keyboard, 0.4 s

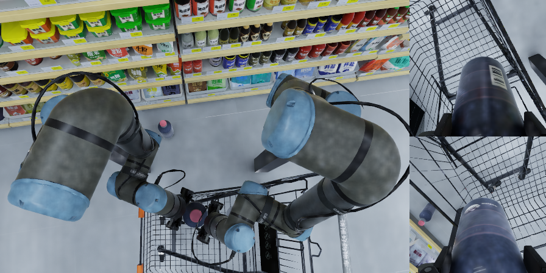R 5 1103 -46, -31 94 12, -38 -1 -92, 79. L -55 1098 -21, 27 95 -12, 38 1 92, 79. Camera 474, 1 97 23, 100 -1 0

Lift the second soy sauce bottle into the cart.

R> a1 f19 s12 q3 x1 L> a2 f19 s16 q3 x1
